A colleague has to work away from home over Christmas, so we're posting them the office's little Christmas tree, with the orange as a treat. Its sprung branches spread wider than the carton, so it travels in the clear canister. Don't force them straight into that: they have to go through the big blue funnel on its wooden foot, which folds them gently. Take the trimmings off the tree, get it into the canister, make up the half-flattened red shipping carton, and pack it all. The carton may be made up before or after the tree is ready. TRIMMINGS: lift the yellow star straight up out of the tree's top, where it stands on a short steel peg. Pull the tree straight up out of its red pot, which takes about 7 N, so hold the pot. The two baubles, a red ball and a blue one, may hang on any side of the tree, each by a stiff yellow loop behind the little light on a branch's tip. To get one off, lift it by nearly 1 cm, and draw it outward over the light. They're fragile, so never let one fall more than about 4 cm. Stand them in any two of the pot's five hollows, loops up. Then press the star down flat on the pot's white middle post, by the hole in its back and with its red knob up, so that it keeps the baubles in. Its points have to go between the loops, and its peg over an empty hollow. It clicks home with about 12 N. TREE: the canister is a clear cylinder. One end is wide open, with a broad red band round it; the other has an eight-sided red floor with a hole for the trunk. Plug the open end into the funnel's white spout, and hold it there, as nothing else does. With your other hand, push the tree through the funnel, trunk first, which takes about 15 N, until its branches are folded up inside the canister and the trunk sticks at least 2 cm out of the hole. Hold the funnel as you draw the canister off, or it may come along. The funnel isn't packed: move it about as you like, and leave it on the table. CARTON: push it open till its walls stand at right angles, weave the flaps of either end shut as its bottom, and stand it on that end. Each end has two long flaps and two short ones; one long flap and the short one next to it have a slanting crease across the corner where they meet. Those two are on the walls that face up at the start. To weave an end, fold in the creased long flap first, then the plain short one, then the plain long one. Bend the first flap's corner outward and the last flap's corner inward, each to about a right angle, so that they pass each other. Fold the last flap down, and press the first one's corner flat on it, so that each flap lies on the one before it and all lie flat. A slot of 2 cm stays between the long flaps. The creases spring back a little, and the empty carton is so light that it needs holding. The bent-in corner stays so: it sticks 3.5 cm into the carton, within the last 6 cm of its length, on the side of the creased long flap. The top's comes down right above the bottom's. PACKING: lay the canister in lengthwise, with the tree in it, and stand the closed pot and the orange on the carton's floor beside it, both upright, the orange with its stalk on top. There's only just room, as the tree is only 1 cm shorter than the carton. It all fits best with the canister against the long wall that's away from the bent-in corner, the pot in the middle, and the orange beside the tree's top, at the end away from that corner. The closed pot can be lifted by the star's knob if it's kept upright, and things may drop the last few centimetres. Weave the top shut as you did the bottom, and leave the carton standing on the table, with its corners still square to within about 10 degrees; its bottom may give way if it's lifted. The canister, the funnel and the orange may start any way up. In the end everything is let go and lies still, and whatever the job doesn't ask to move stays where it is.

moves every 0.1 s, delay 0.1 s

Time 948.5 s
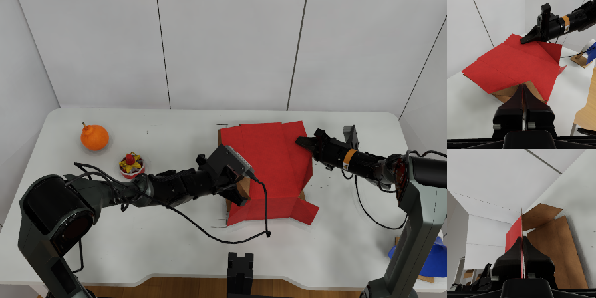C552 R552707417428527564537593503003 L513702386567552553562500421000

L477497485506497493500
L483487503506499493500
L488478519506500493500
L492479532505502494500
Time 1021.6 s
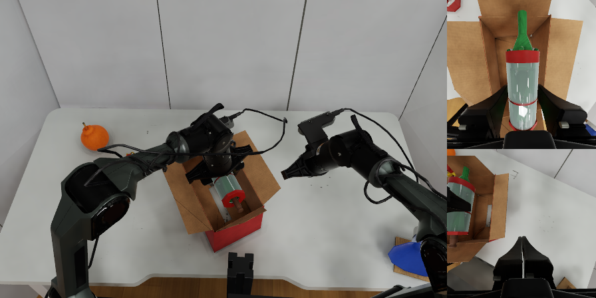C552 R548695387479589542590500544000 L500705387509597521591484538056

L498483512506500499490
L499483512506500499490
L499483512506500499490
L498483513506500499490
L498483512506500499490
L499483512506500499490
L499483512506500499490
L498483513506500499490
L498483512506500499490
L499483512506500499490
L499483512506499499490
L498483512506500499490
L499483513506500499490
L499483512506500500490
L498483512506500499490
L499483512506500499490
L500500500500500500490
hold
L499497502
L500492506503500499490
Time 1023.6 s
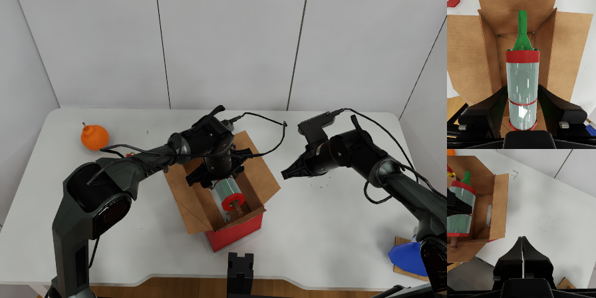C552 R548695387479589542590500544000 L500707385507598518591486539056

L500488509504500499490
L500487509505500499490
L500487510505500499490
L500489511505500500490
L499493514505500502490
L498494516505500503490
L498491516506500502490
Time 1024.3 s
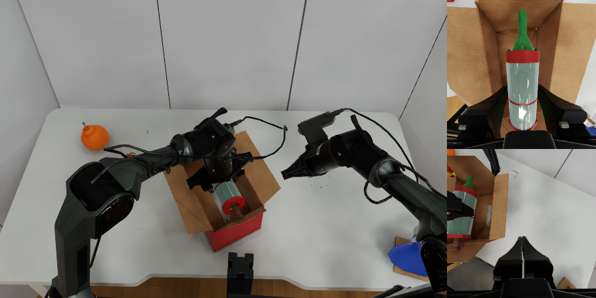C552 R548695387479589542590500544000 L500710385506598516591488539056

L498486514506500500490
L499484513506499500490
L499484513506499500490
L499483513506500499490
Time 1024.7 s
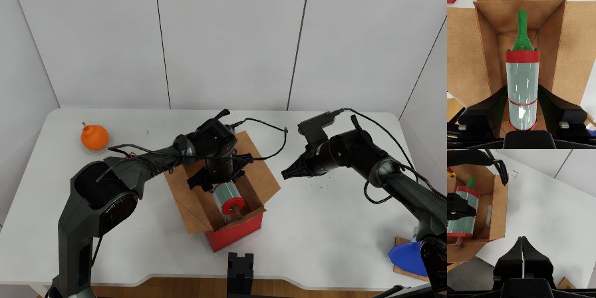C552 R548695387479589542590500544000 L500711385504599516591489539056

L499483512506500499490
L499483512506500499490
L499483512506500499490
L499484512506500499490
L499483512506500499490
L499484511505500499490
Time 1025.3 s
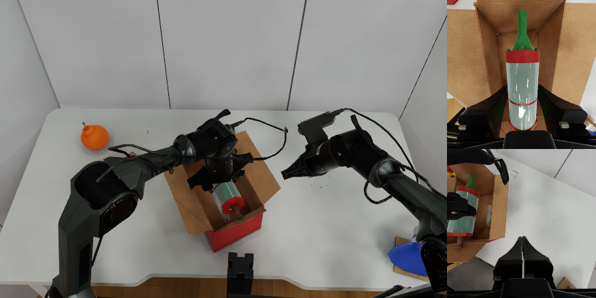C552 R548695387479589542590500544000 L500711385504598517591490539056

L499485511505500499490
L499485510504500499490
L499486509504500499490
L499486509504500499490
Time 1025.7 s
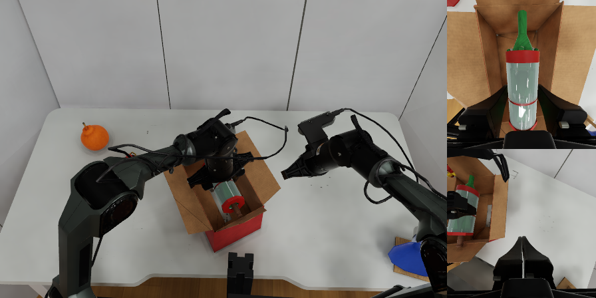C552 R548695387479589542590500544000 L500711386504598518592489539056

L498487509504500499490
L498487509504500499490
L498487509504500499490
L498487509504499499490
L498487509504499499490
L499488508504500500490
L499489507503500500490
L498490507503500500490
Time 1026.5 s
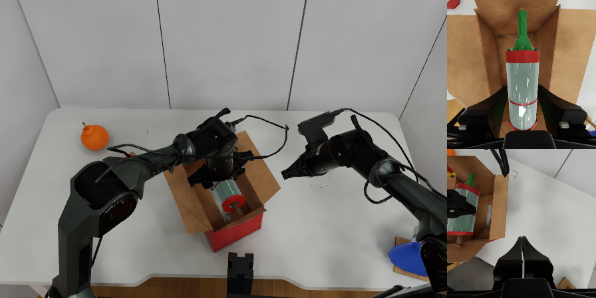C552 R548695387479589542590500544000 L500710387504598519592488538056

L498491506
L498492506
L498492506
L498491506
L498492505
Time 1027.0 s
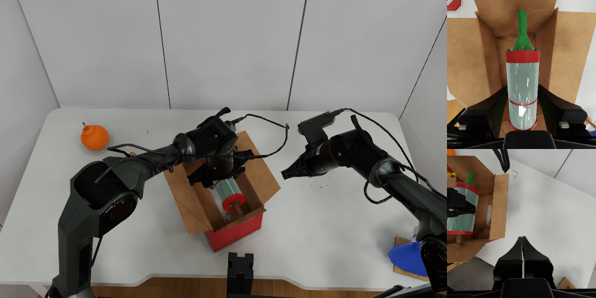C552 R548695387479589542590500544000 L500709387504598519592488538056

L499494503
L499496502
L499496502
L499496502
L499496502
L500496502
L499496502
L500497502
L500497502
L500497501
L500498501
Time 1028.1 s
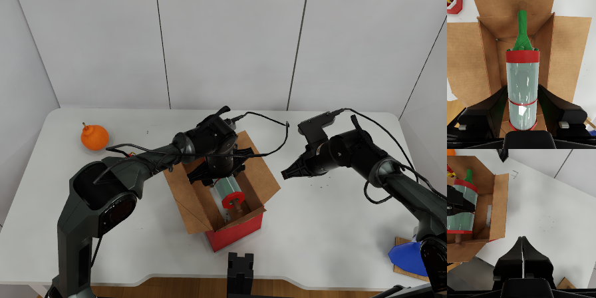C552 R548695387479589542590500544000 L500708388504598521592488538056

L500498501
L499498501
L498503503500500501490
L498507505499500503490
L498512505498500505490
L498516504498499506490
L498518502497499506490
L498519501497500506490
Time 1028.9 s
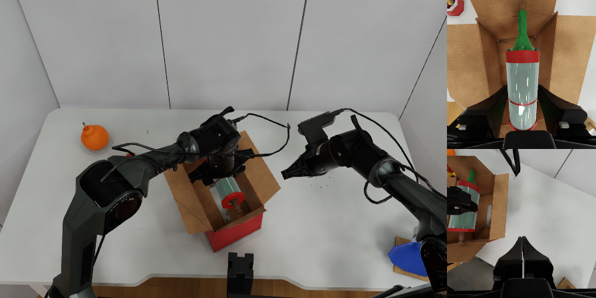C552 R548695387479589542590500544000 L500711389500598519592492538056

L499518501498499505490
L499518501498499505490
L500517501498499505490
L501517500498500504490
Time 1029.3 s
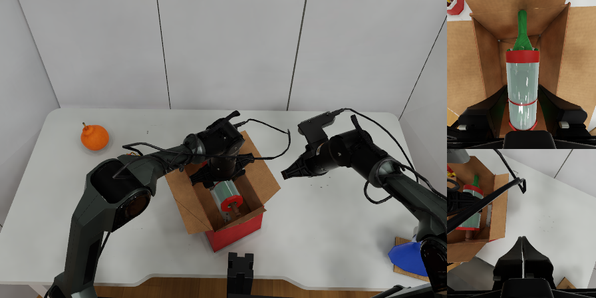C552 R548695387479589542590500544000 L499716390496598517592497539056

L502518499
L502518499
L502519499
L501519499
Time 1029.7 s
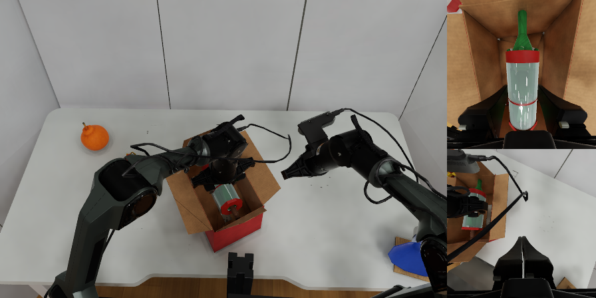C552 R548695387479589542590500544000 L499720390493599516592501539056

L501516498
L501515497
L500515498
L500515498
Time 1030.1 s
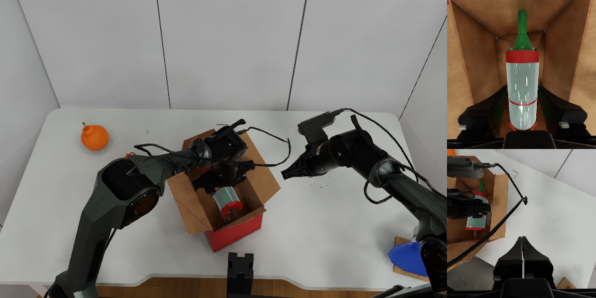C552 R548695387479589542590500544000 L499723390493599516592500539056

L500516498
L500513497
L500513497
L500514497
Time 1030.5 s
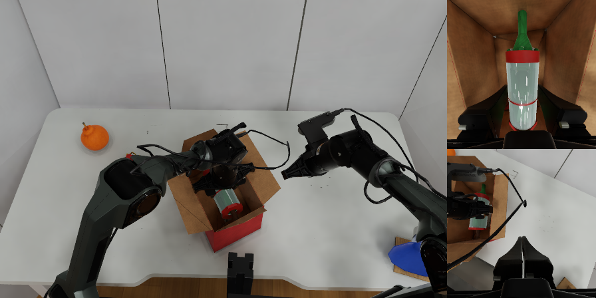C552 R548695387479589542590500544000 L499726390493598516592500539056

L500513497
L500511497
L500508497
L500507497
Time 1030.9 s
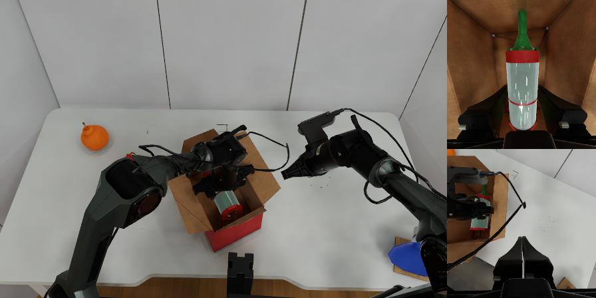C552 R548695387479589542590500544000 L499728390493598516592500539056

L500507497
L499507497
L499507497
L500505498
L500504498
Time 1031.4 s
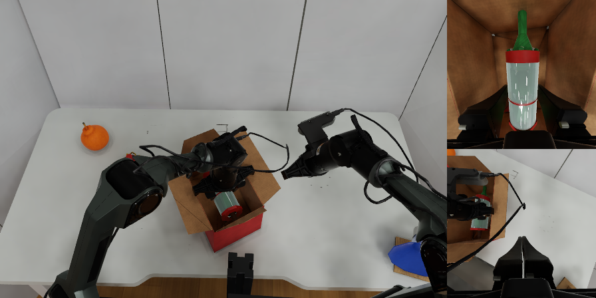C552 R548695387479589542590500544000 L499728390493598516592501539056

L500504498
L500504499
L500504499
L500503498
L500503499
L500503499
L500503499
L500503499
L500503499
L500503499
L500502499
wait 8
L500502499
L501504498
L501505498
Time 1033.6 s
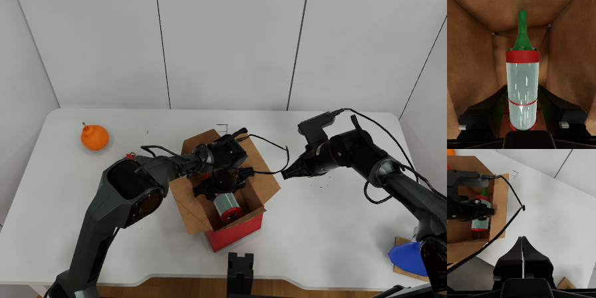C552 R548695387479589542590500544000 L499730389492598515592501539056

L501505498
L500504499
L500502499
L500502499500500500514
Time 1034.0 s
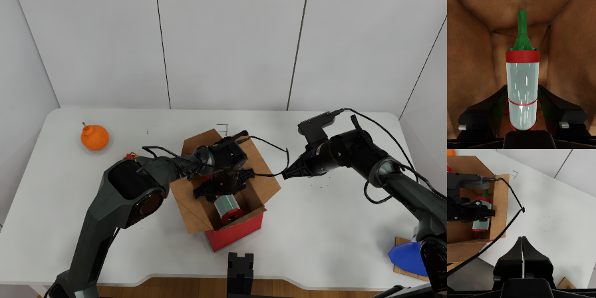C552 R548695387479589542590500544000 L500731389493598516592501539056

L499502499500500500514
L499501499500500500512
L499502499
L498503498
